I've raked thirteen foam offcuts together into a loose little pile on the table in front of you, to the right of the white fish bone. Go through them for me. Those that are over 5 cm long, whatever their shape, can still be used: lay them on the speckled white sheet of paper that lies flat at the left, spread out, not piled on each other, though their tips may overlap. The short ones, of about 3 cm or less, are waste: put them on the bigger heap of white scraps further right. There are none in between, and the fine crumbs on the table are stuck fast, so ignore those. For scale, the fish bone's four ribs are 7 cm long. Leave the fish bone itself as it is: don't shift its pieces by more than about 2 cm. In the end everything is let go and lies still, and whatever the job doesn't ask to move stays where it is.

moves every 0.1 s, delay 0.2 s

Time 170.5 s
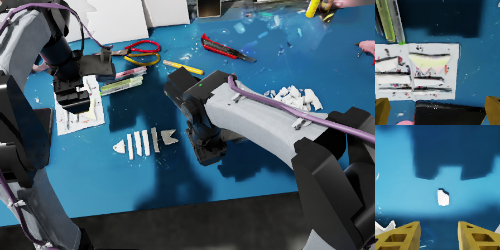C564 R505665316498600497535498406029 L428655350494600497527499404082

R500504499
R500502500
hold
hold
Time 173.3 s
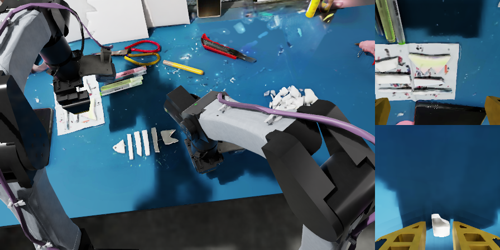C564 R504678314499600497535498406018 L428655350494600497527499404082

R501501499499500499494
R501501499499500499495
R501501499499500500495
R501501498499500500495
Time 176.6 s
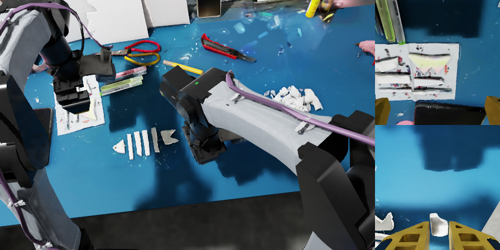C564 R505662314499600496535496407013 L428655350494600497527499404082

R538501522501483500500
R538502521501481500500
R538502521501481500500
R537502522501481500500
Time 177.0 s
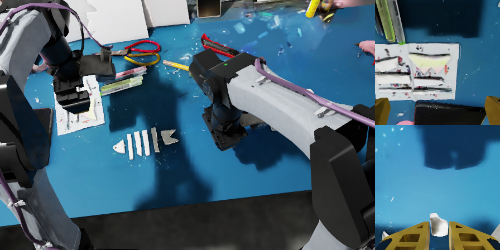C564 R516662322499600495541496409013 L428655350494600497527499404082

R537501523501481500500
R536501525501480500500
R535502527501480500500
R536504526499480499500
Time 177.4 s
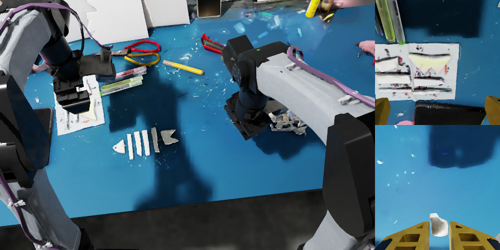C564 R527661327499600495550496413013 L428655350494600497527499404082

R536506524498480499500
R537506523498481499500
R538505521498481499500
R538505520497481499500
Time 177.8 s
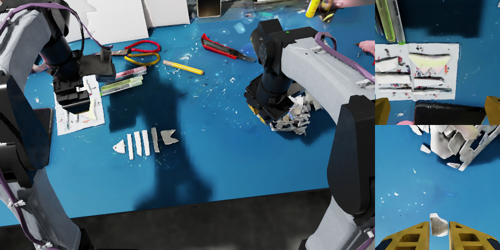C564 R539661337499600498562499421013 L428655350494600497527499404082

R538506520497481499500
R537507519497481499500
R537510518497481499500
R537512518496481499500
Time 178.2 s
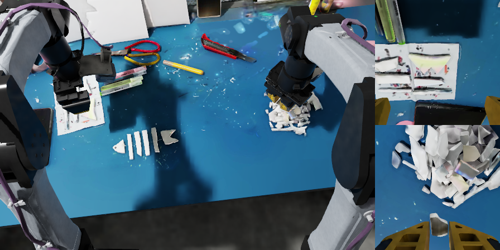C564 R551660345499600499571500430013 L428655350494600497527499404082

R534517517496482499500
R530523515496483499500
R521527508497485499500
R514529504497487500500
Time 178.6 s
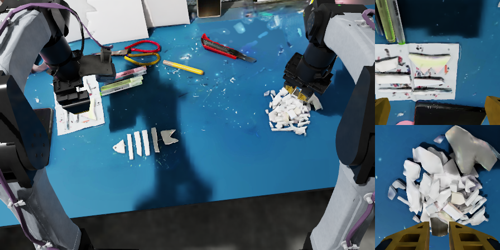C564 R562663352500600499579499439013 L428655350494600497527499404082

R508526504499490500500
R505526505500493499500
R504523504500495499500
R504521502500496499500
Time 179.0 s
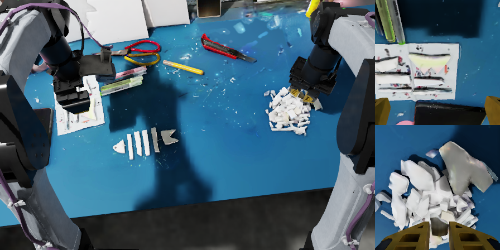C564 R565667352500600496584498446013 L428655350494600497527499404082

R504518501499497499514
R503516501499497500512
R503514501499497500507
R503513501499497499500
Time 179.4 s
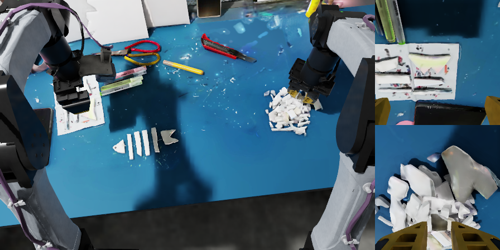C564 R566669353500600496585498447020 L428655350494600497527499404082

R503502500
R503491500
R503479499500498499508
R503468498500498500508
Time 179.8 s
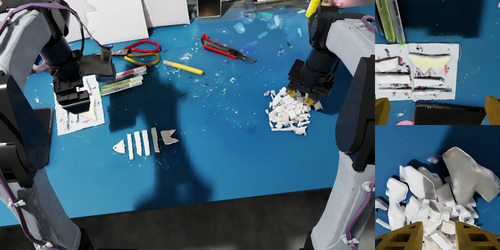C564 R566670353500600496586498448024 L428655350494600497527499404082

R502460495500498499523
R501455490499498499519
R501456487500499499529
R501457487500499499520
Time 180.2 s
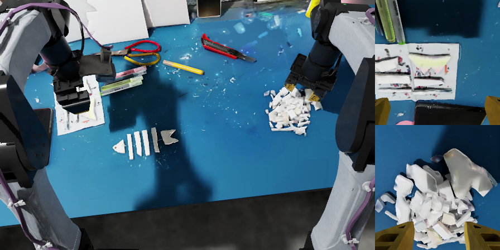C564 R566665354500600495586498449045 L428655350494600497527499404082

R501466490501499499511
R501475493
R501483494
R502485495
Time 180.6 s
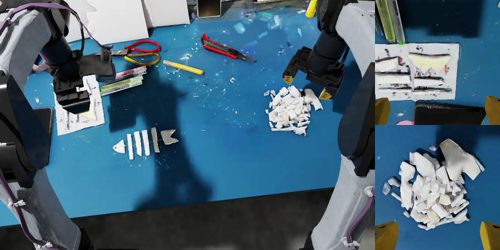C564 R565658352500600495586497449069 L428655350494600497527499404082

R502485497
R502485497
R502486498
R502489499
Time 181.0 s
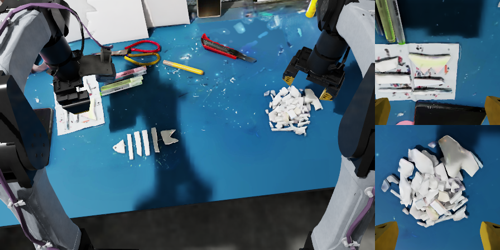C564 R565657351500600494586497449069 L428655350494600497527499404082

R502494500
R502499500
R502501500
R502501501
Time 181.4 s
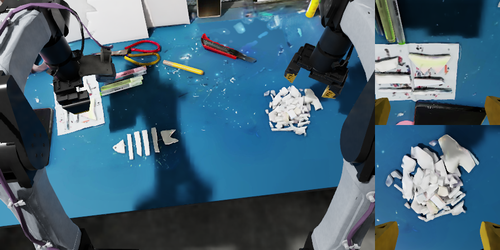C564 R565653350500600496586498449069 L428655350494600497527499404082

R502501501
R501501501
R501502500
R500503500
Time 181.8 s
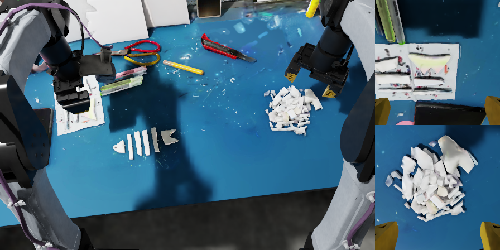C564 R565653350501600496586497450069 L428655350494600497527499404082

R500503500
R500503500
R500502500
R500502500
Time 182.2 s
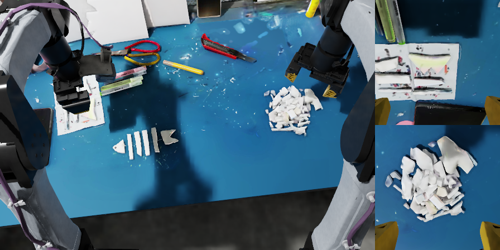C564 R566653350501600496586497450069 L428655350494600497527499404082

R500502500
R500502500
R500502500
R500502500
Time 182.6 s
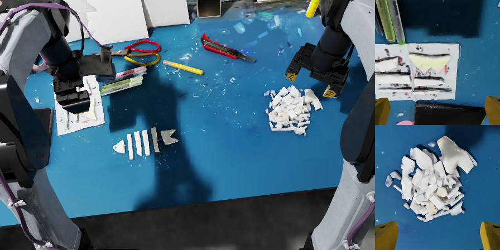C564 R566653350501600496586497450069 L428655350494600497527499404082

R500502500
R500502500
R500502500
hold
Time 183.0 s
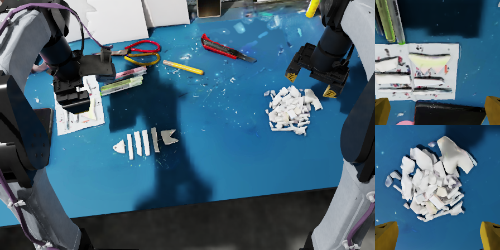C564 R566653350501600496586497450069 L428655350494600497527499404082

R500502500
done
